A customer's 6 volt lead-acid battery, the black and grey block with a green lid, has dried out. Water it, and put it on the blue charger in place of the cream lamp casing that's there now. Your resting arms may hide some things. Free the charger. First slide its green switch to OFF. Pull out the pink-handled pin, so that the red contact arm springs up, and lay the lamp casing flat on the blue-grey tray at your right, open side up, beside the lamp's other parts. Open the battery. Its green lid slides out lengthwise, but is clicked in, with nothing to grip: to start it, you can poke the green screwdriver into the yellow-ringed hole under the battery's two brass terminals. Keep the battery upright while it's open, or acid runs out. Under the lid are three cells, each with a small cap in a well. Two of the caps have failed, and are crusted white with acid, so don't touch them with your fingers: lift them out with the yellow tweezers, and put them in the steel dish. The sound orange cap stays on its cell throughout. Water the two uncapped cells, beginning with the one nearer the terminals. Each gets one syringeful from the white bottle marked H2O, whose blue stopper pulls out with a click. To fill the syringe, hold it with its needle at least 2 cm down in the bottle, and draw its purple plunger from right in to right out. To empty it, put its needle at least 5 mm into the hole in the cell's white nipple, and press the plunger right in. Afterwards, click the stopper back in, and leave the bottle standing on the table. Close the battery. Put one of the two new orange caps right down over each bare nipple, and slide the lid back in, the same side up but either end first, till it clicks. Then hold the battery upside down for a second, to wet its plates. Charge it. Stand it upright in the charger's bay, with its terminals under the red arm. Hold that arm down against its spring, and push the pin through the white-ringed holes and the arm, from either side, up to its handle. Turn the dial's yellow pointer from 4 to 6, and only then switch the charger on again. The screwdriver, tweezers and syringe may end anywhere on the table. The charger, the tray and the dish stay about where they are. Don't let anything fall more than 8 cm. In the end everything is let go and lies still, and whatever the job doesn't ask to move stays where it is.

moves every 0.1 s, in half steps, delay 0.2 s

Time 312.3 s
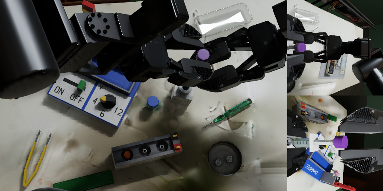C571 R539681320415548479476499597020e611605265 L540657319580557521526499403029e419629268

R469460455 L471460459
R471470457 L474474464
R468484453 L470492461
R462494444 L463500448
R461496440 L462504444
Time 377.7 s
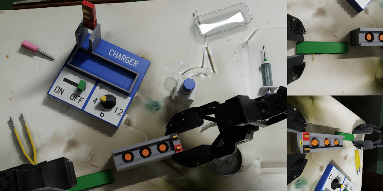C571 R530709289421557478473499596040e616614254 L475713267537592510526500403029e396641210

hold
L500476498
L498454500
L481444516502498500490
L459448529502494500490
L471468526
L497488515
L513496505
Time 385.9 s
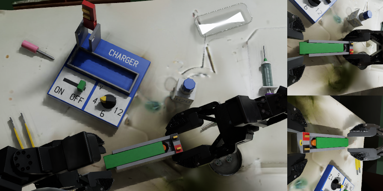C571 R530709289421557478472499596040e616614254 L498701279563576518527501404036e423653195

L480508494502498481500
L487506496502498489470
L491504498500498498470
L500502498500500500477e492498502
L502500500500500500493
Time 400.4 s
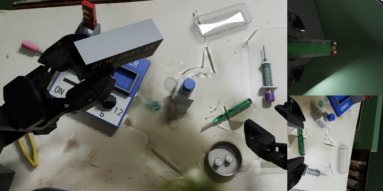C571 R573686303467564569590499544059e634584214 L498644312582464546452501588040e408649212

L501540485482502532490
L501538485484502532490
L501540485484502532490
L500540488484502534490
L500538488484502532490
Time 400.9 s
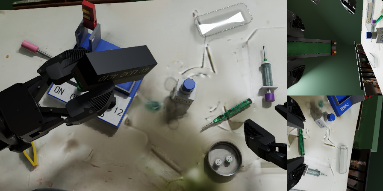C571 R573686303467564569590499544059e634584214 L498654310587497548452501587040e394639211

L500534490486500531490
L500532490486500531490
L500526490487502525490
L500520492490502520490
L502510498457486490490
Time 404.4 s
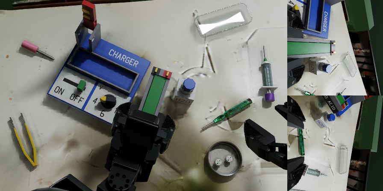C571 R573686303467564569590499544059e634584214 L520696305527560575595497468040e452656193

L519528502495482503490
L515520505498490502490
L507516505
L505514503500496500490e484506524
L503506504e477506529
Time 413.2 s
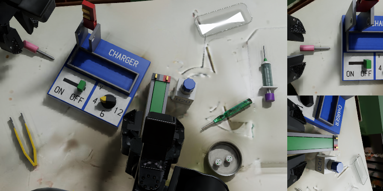C571 R523707306513564575599499483045e593650226 L453703346515599493458501409028e412604279

R502502500500500500488
R502502500500500500488
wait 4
R502476500
R500450500
R493440507502488500490
R491444514502476502490e532482498
R489456515502468502490e540474498
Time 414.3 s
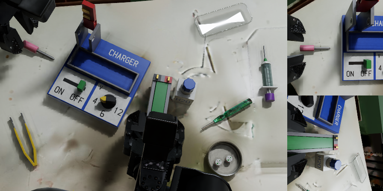C571 R523703305513565575599498485040e595649227 L453703346515599493458501409028e412604279

R483458516502464502490
R479462518502462500490
R477460525504462501490
R475464527504462501490
R475468527504462501490
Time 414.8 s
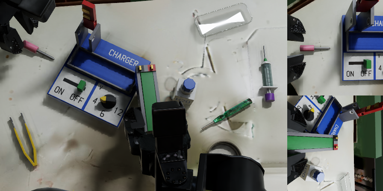C571 R519695307489566574599499516040e605641230 L453703346515599493458501409028e412604279

R473470530504462501490
R473474530502462500490
R472476532502462500490e510476531
R474476534504462501490e506478529
R477480535504464501490
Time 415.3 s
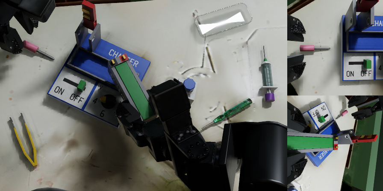C571 R511690311462566565587500550040e612632239 L453703346515599493458501409028e412604279

R477482535504464499490
R474486534504462499490
R474488532504462499490
R474494534502462500490
R472494534502462500490
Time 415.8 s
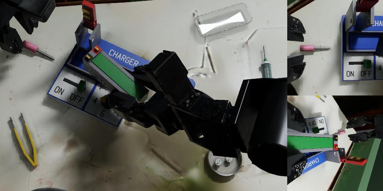C571 R504688317441565549564500577040e612627247 L453703346515599493458501409028e412604279

R481504538502474500490
R483508538502488502490
R486510531502494502490
R487506525502494502490
R491498518
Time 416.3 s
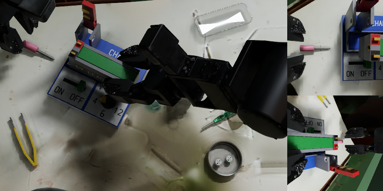C571 R499690324432565534544500590040e608625255 L453703346515599493458501409028e412604279

R496500513
R498502511
R498504511
R498506511
R498506511
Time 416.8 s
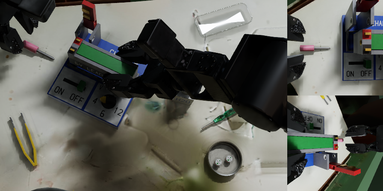C571 R499692328431565533542499591040e606626257 L453703346515599493458501409028e412604279

R498504509
R495498505
R495494503
R494494501
R494494501
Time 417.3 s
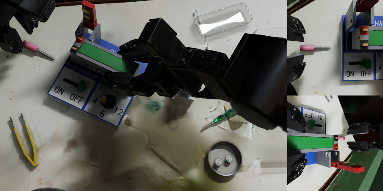C571 R499694329431565533542499591040e605626257 L453703346515599493458501409028e412604279

R495494503
R495494503
R494494501
R494492501
R494492501
R494492501
R494492501
R495494503
R496496503
R498496502
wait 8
R500506502
R500512500
R500514498
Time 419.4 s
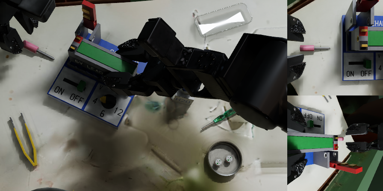C571 R499694329431564533542499591040e605627257 L453703346515599493458501409028e412604279

R499518494
R499520494
R501518494
R501518494
R499520496
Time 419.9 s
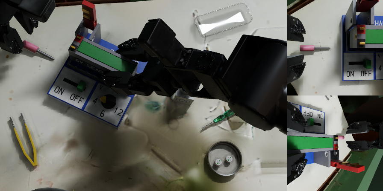C571 R499696330431564534543499590040e605627257 L453703346515599493458501409028e412604279

R499518494
R500518492
R501520494
R500522492
R500500500500500500490
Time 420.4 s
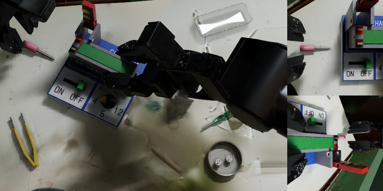C571 R498697330430563534542498591040e604628257 L453703346515599493458501409028e412604279

R500500500
hold
hold
hold
R502502498
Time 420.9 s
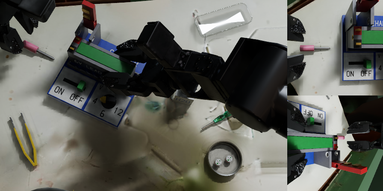C571 R498697330430563534542498591040e604628257 L453703346515599493458501409028e412604279

R503500495500500502490
R505498493
R504500491499498504490
R501498494
hold
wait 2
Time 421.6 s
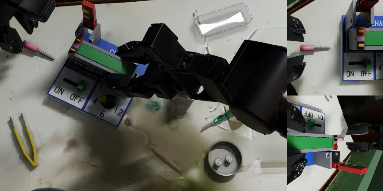C571 R498697330428561533542499591040e605628256 L453703346515599493458501409028e412604279

R502502498
R500502498
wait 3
R498502498
R498504498
R498510498
R500514498
R499518496
R502520498
R500500500
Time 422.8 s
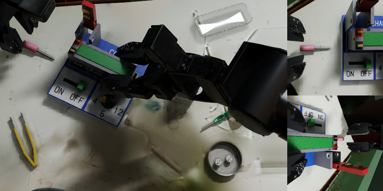C571 R498698330428561533542499591040e604629256 L453703346515599493458501409028e412604279

R500500500500500500490
hold
hold
hold
hold
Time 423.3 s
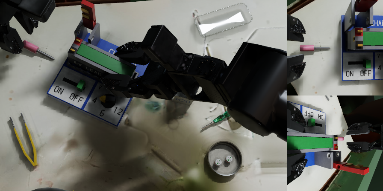C571 R498698330428560534542499591040e604629256 L453703346515599493458501409028e412604279

hold
R504502497
R505500495
R503502495500500498490
R500504498497500496490
R500508498
R500508500
R500510500
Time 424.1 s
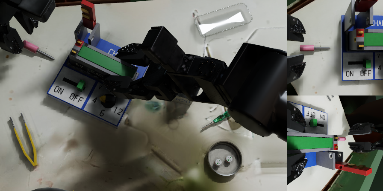C571 R499699329428562533542500591040e604629255 L453703346515599493458501409028e412604279

R500510500
R500512498
R500512498
R500500500
R500500500500500500490
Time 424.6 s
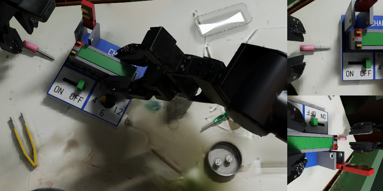C571 R498700330428561533541500591040e604630256 L453703346515599493458501409028e412604279

hold
hold
hold
hold
R502504500 L502514498
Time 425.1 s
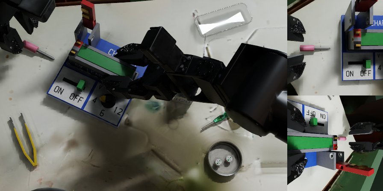C571 R498700330428561533541500591040e603630256 L453703346515599493458501409028e412604279

R502506498 L502528498
R502506500500500500514 L499532496
R502506500500500500514 L498530498
R502506498500500498512 L498530498
R501506496498500498506 L500530498
R511488492 L498518498498502502479
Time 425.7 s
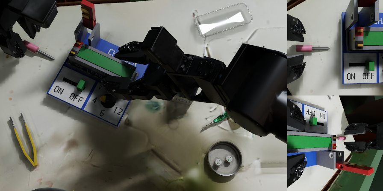C571 R498700330428560533541499591049e604629255 L454708346516599494458501409028e414607279

R518470490 L498506498498502502479
R525454493 L498502500500500500484
R525450493502502500500 L498500500500500500492
R515468495 L498500498500500500492
R506472499500508498500 L498500498500500500492
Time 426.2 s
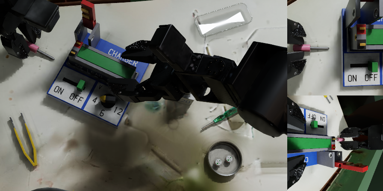C571 R502694328428561533542500591053e608627254 L454711346515599493457500410015e417608279

R502470502497514496500 L498500498
R501466506497512496500 L498500500
R501472504500510498500
R501484504500506498500
R500490500500504498500
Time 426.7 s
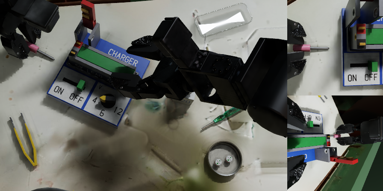C571 R503687328432562538549500587053e610624254 L454711345515599493457500410015e416608279

R500492502500506498500
R497486505500506498500
R498488502498506498500
R498486502498506498500
R499488504
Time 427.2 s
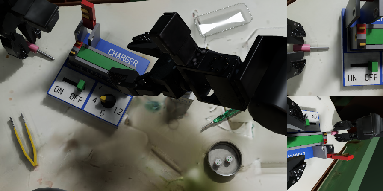C571 R503684329434563542554500584053e610624254 L454711345515599493457500410015e416608279

R498492502
Re495508497
Re497510495
hold
R502504498
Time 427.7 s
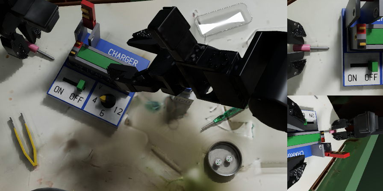C571 R503681330436563543555500583053e609624255 L454711345515599493457500410015e416608279

R502504498
R502504498
R502504498
R502504498
hold
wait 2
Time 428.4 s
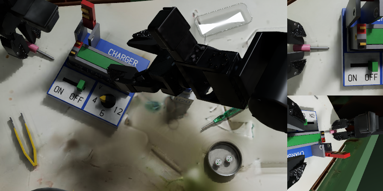C571 R503682329436564542555501583053e609625255 L454711345515599493457500410015e416608279

hold
R490490510500508498495 L500482500
R482480520497516496495 L500462500
R467458531497524496495 L507438515497498495490
R466448542499530496500 L516426527496498489490
R460444545499530496500 L531426545495496485490
R462448544497530496500 L547432552495496485490
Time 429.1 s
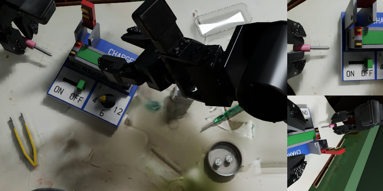C571 R499678333444567549566501575048e602628259 L453704346517598491457499410015e415605280

R468462543497526496500 L549456533498498488490
R477480535497520496500 L539478512498500492490
R485492527498514498500 L526492499
R486494521498510498500 L526494499499500496490
R491494518500508498500 L520496496
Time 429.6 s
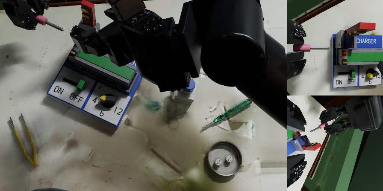C571 R490669342458570558581500558048e585632267 L461693353525596488459500409015e423603283

R493498514500506500500 L516496497
R496504513500506500500 L508496500
R496506513 L506496501
R494508511500504498500 L506496501
R494510509500506498500 L506496501
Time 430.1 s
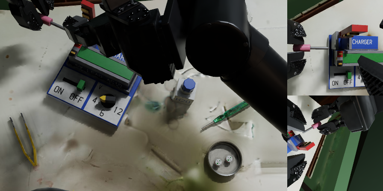C571 R488669345462570560584500554048e580633269 L463693353526596488459500409015e423603284

R495504507 L506496501
R498502502 L506496501
R500502500 L506496501
L506496501
L506496501
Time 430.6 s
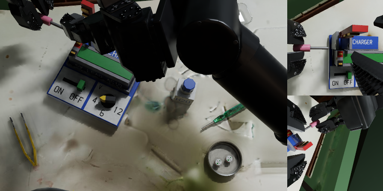C571 R487670347464571561586499551048e578633270 L463693353526596488459500409015e423603284

L506496501
L506496501
L506498499
L504498499
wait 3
R495514513
R487528525
R483536528
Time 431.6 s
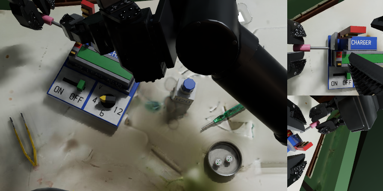C571 R487671347464571561586499551048e577633270 L464692353527596488459500409015e423603284

R483534528
R484520499
R482504471
R474500452
R471502449
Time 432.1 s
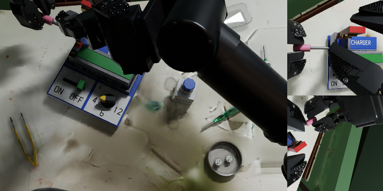C571 R484677351465571562586498550048e574633271 L464692353527596488459500409015e423603284

R469510447
R469516447e499514486
R471526449e501512485
R476530450
R485524464
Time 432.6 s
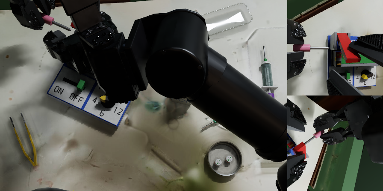C571 R479679341465570562587499550048e573637267 L464692353527596488459500409015e423603284

R486524472
R487526476
R487528474
R489522478
R491518484
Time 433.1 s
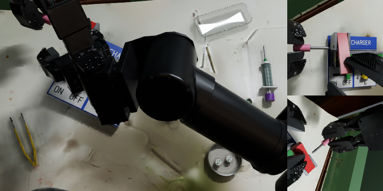C571 R476684335465570562587498550048e572640264 L464692353527596488459500409015e423603284

R493516487e505496503
R493518487e505496505
R498514490
R498514492
R499516494
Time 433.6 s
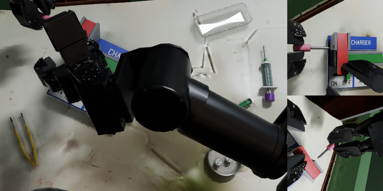C571 R474688332465571561586499551048e573641263 L464692353527596488459500409015e423603284

R499516494
R501512494
R501506496
R499504496
R499504496
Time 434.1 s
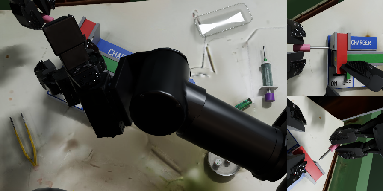C571 R474690332465570561586499551048e573641263 L464692353527596488459500409015e423603284

R499504496
R499504496
R499504496
R500504498
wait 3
L506500499
L510500500500502498490
L512498500
L512500498
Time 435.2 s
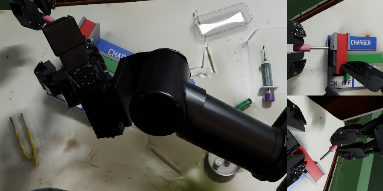C571 R474690331465571561586499551048e573641263 L465692353527596488459500409015e423603284

L515502493
L513502495
L511502496
L511502496
L511500496
